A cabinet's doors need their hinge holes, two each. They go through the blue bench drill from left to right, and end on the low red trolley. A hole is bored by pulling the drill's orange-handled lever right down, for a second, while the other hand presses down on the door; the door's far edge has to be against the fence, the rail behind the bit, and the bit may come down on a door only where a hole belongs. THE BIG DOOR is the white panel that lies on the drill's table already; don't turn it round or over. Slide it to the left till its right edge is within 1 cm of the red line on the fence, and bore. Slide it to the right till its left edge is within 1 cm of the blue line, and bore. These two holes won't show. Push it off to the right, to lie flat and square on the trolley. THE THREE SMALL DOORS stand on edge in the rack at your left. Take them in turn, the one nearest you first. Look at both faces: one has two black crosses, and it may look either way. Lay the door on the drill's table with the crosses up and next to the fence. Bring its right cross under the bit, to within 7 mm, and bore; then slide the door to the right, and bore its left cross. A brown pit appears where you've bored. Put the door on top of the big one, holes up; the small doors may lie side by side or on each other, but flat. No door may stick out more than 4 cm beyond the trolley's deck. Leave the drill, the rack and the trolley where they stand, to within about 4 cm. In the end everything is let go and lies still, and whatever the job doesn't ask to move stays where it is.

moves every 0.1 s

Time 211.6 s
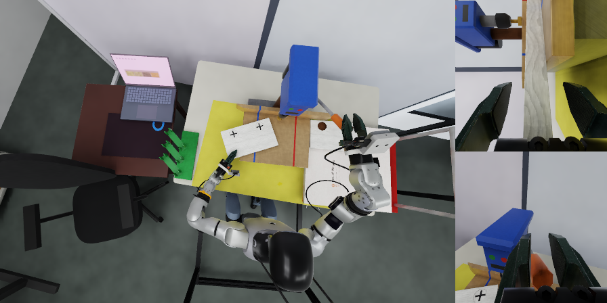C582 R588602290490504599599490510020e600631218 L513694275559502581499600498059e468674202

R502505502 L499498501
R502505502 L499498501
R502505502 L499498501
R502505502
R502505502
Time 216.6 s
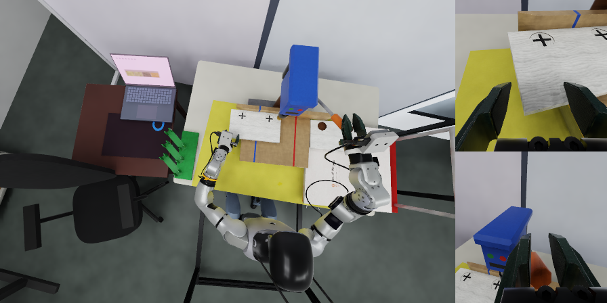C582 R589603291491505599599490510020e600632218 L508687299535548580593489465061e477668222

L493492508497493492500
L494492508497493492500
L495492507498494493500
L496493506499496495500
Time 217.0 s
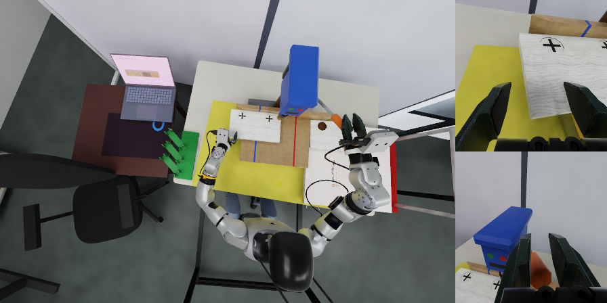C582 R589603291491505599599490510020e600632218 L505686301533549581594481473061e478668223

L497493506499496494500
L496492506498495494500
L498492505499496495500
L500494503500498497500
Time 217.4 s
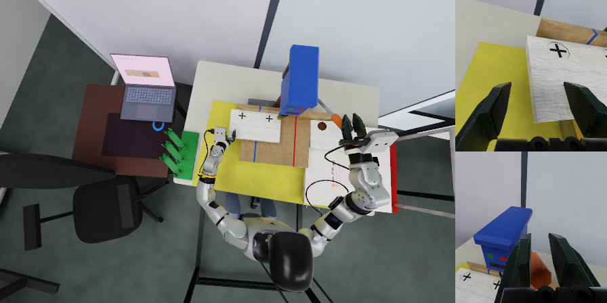C582 R589603291491505599599490510020e600632218 L503686302531550581595474480061e479668224

L502495502
L502494502
L502495501
L503494501
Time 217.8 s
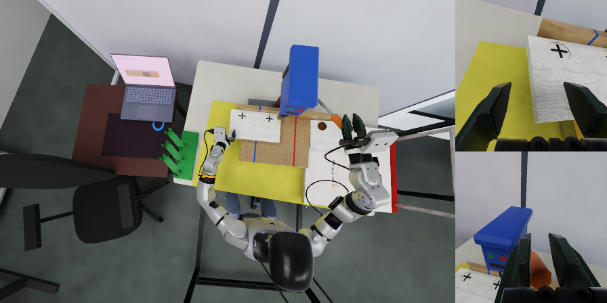C582 R589603291491505599599490510020e600632218 L503686303531550581595474480061e479668224

L503494501
L503495501
L503494501
L503494501
L503495501
L503494501
L503494501
L503495501
L507498502
L510502503500501500500
L515507504
L517511504499500500500
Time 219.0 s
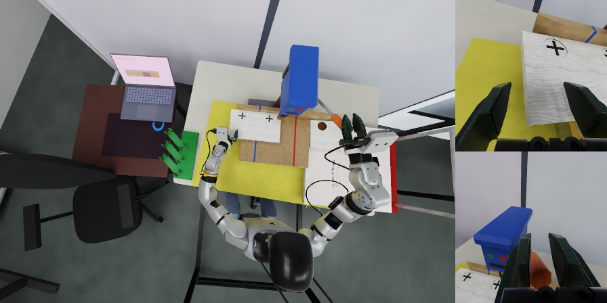C582 R589603291491505599599490510020e600632218 L507688303532550580594472480061e481669225

L519507503
L519503501500501501500
L522497501502503501500
L526495501502505501500
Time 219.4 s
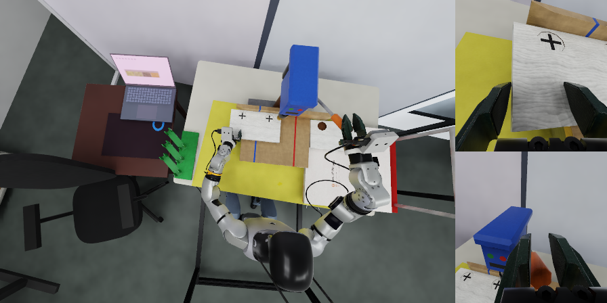C582 R589603291491505599599490510020e600632218 L511691304530552580595473482061e483671226

L531494500502507500500
L532494500502508499500
L524494500502506500500
L520495500501505500500
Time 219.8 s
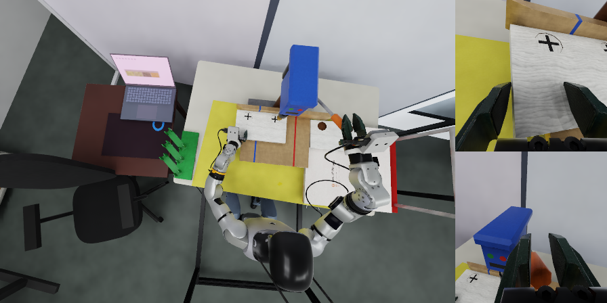C582 R589603291491505599599490510020e600632218 L518691304535551579593473477061e486672228

L518495500501504500500
L518495500501504500500
L514495500502504500500
L511495500502503500500
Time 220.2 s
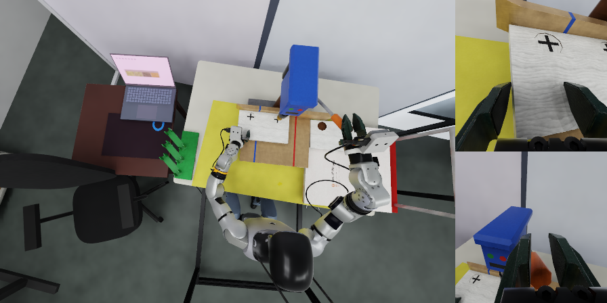C582 R589603291491505599599490510020e600632218 L521691304536551578593473475061e488672229

L509495500502503499500
L509494500501503499500
L508494500501503500500
L508495500502503500500
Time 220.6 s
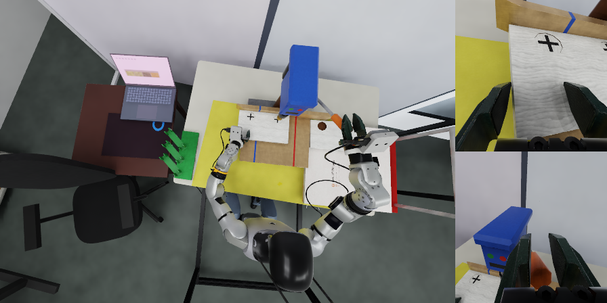C582 R589603291491505599599490510020e600632218 L521691304536551578593473475061e487672229

L505494499504505503500
L503493498506507505500
L502493497507507506500
L500493498507506506500
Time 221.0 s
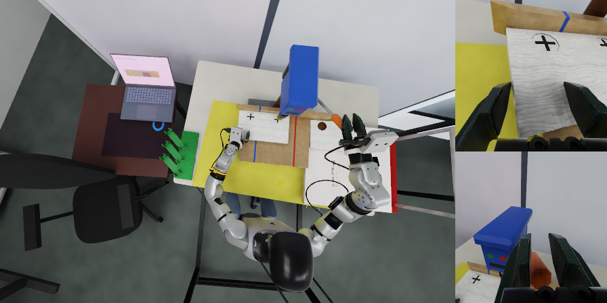C582 R589603291491505599599490510020e600632218 L521690303538550578592478469061e486671228

L501495499505504505500
L502496500503503503500
L503496500
L503496500
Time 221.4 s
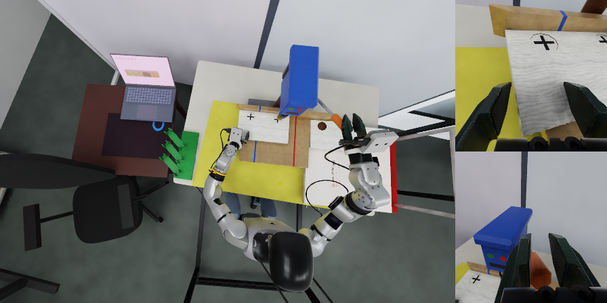C582 R589603291491505599599490510020e600632218 L521690303538549578592481466061e485671228

L502496501
L503496501
L502496501
L502496501
L502496501
L502496501
L502496501
L502496501
L502496501
R500506500 L501499500
R500511500 L500501499500500501500
R498521493 L499504498
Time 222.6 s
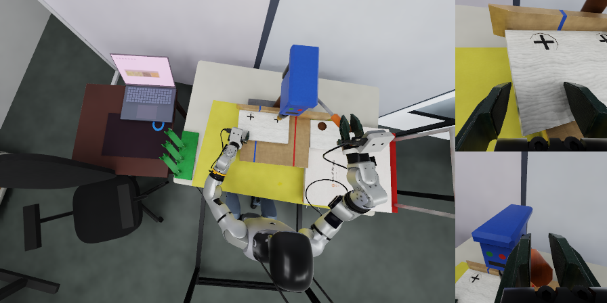C582 R589606291491504599599490510020e602635219 L521690302539549578592482466061e485671228

R498530487 L497509497498500502500
R497539483 L497511496497500502500
R497542483 L497514496496500503500
R497541484 L496517495495500503500
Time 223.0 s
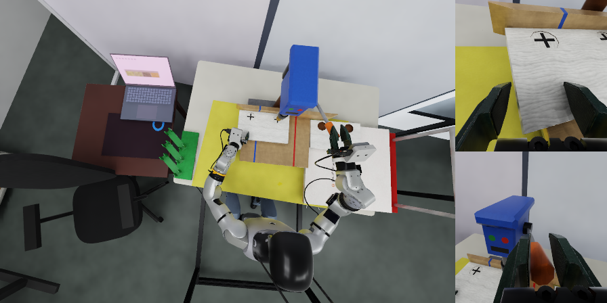C582 R588618286491503600599491510021e608648219 L521691302539549578592482466061e485672227

R498542487 L495521494494500504500
R498542489 L494526492492500505500
R498536491 L494528491491499505500
R499535494500500500495 L494530491491499506500
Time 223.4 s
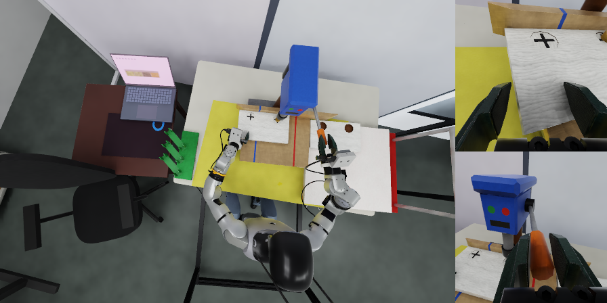C582 R588633283491506599599491510021e611660216 L521691302539548578592482465061e485672227

R499534497501500500495 L494532490490499506500
R499525498 L493532490490499506500
R499519500501499499507 L494532490490499506500
R499520501 L494532489490499506500
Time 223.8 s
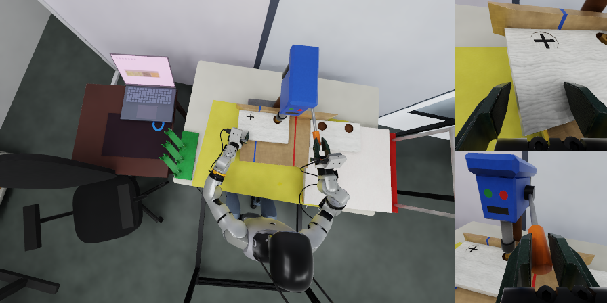C582 R588642282491504600599492509018e613668213 L521691303539548578592481465061e485672227

R499521503 L494531489490500506500
R499519504 L494531489490500506500
R499518504 L494532489490500506500
R499517505 L493531489490499506500
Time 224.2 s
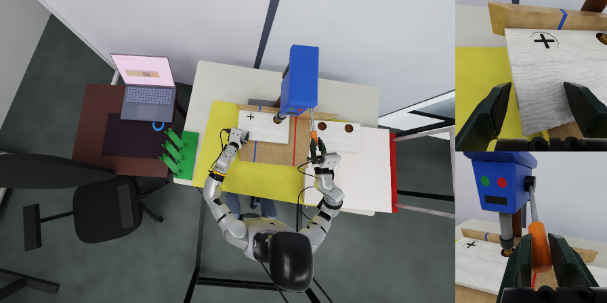C582 R589647284491504600599491509018e613672211 L521691303540548578592481465061e485672227

R499515504 L493531489490499506500
R500514504 L494531489490499506500
R500511503 L494531489490499506500
R499511502 L494531489490499506500
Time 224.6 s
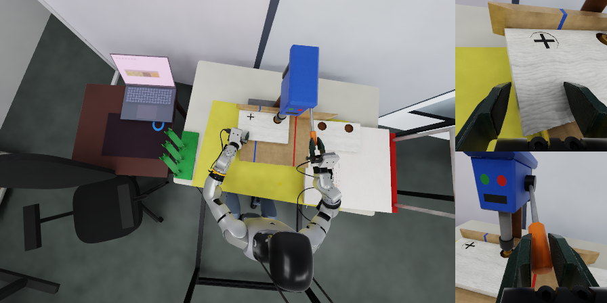C582 R588648284491501600599491509018e613673210 L521691303540548578592481465061e485672227

R499511502497500499500 L494531489490499506500
R499511502497500499500 L494531489490499506500
R499511501497500499500 L494531489490499506500
R499511501496499499500 L493531489490499506500
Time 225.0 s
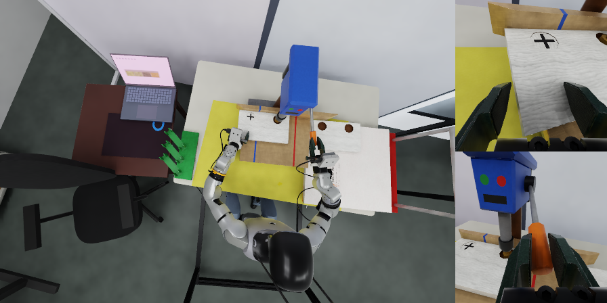C582 R588648284491501600599490509019e613673210 L521691303539548578592481465061e485672227

R499511501496499499500 L494531489490499506500
R499512501496499500500 L494531489490499506500
R499511501496499499500 L493531489490499506500
R499511501496499499500 L494531489490500506500
R499510501496499499500 L494531489490499506500
R499509501496499499500 L494531489490499506500
R499499497496499499500 L493531489490499506500
R499488494496500499500 L493531489490499506500
R499475493497500500500 L494531489490500506500
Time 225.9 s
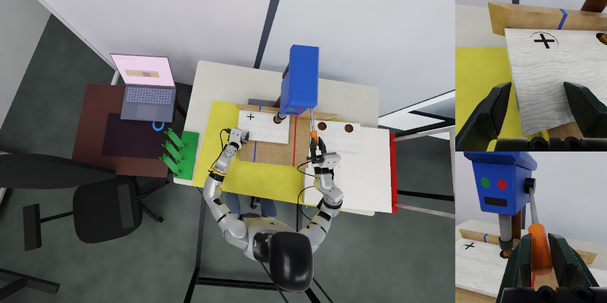C582 R588644283492502600599490509018e613670212 L521691303539548578592481465061e485672227

R499468494 L494531489490499506500
R499470495 L493531489490499506500
R500470500497499501500 L494527490492499506500
R500468503497499500500 L495523491493500505500
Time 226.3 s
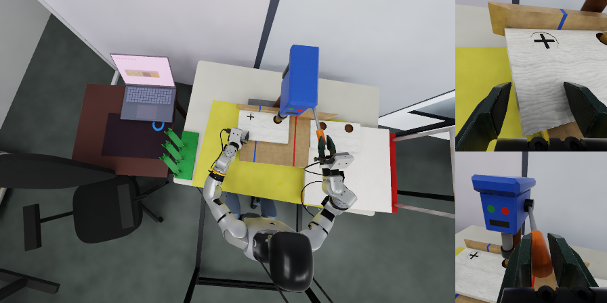C582 R588632282492502600599490508018e612662216 L521691303539548578592481465061e485672227

R500468506 L495520493493500505500
R501471510497499500500 L496515494495500503500
R501470513497499500500 L497509496496499502500
R501470514 L499504497498500501500
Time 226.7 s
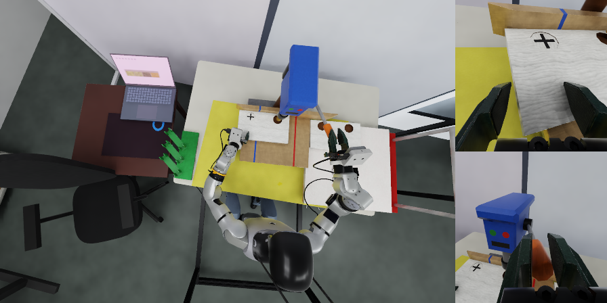C582 R588616285491502600599490509017e608647219 L521691302539548578592482465061e485672227

R502471516497500500500 L499501498496497497500
R503471517 L499498499495495494500
R503479514 L499498499495495493500
R504487512 L502495500496497493500
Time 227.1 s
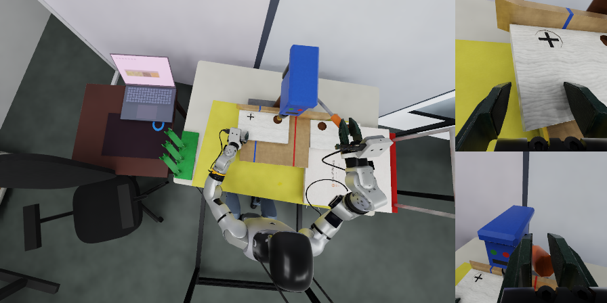C582 R588605289490503599599491511017e603635218 L520691302537551578593476471061e485672227

R504492510 L505493500498498493500
R504495506 L510495500498499495500
R504497503 L515495500500501497500
L520496499
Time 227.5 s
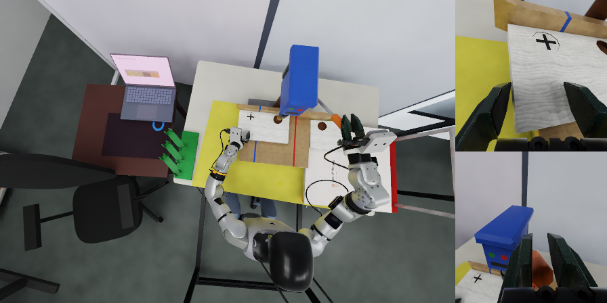C582 R589604291490505599599491510017e601632218 L521690302538551578592472473061e486672228

R501498500 L526496497500504499500
R500497499 L534496496500506498500
R500497499 L535496495500507498500
R499497499 L534497495501507499500
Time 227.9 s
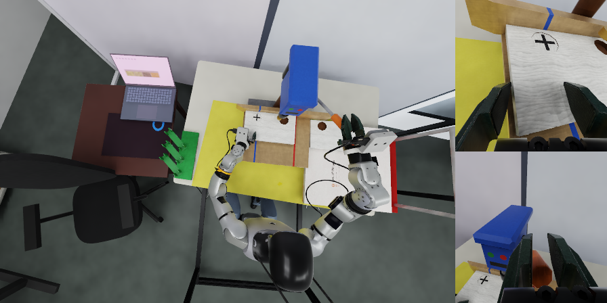C582 R589604291491506599599491510017e601632218 L530690302541551576591471470061e491673230

R499497499 L533497496501506500500
R499497499 L534497496501506500500
R499497499 L533497496501506499500
R499497499 L531498497500505500500
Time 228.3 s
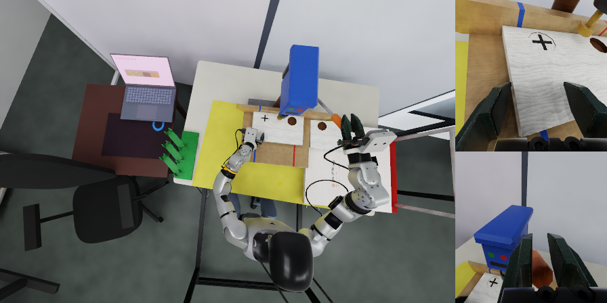C582 R589604291490506599599491510017e601632218 L540690301545550574589471465061e496674232

R500498499 L532498496500505500500
L533498496500506500500
L533498496501506500500
L530498496501506500500
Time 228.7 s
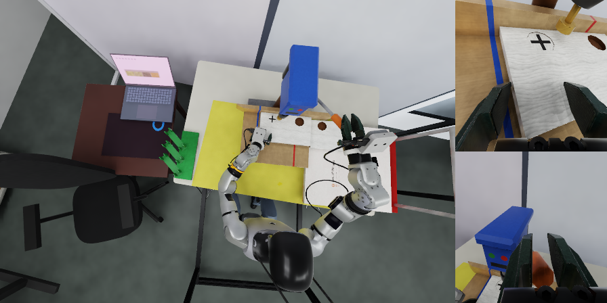C582 R589604291490505599599491510017e601632218 L550690300548551572588471461061e501673234

L527498496501505500500
L524498496500505500500
L520498496500504499500
L516498496501504499500
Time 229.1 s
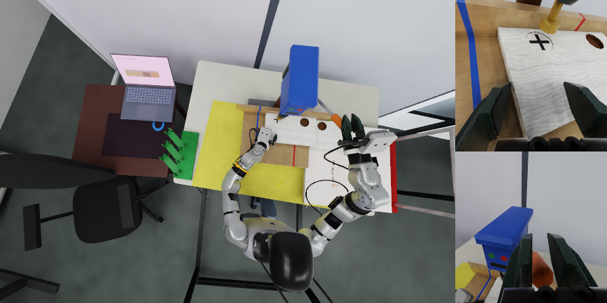C582 R589604291490505599599491510017e601632218 L555690300550551570587471459061e505672235

L512498496501503500500
L510498497501503500500
L510498496
L509498496500503499500
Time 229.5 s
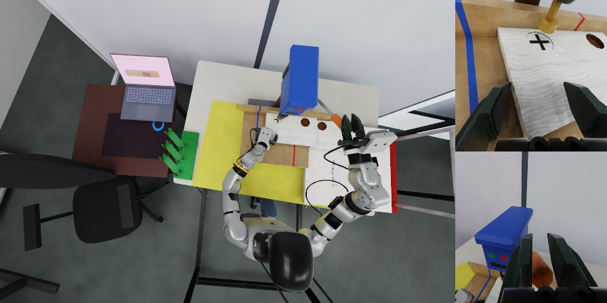C582 R589604291491505599599491510017e601632218 L556690300550551570587472459061e505672235

L509498496500503500500
L509497496501503500500
L506498495503505502500
L503498494505507504500
L502498494506507505500
L499498494506506505500
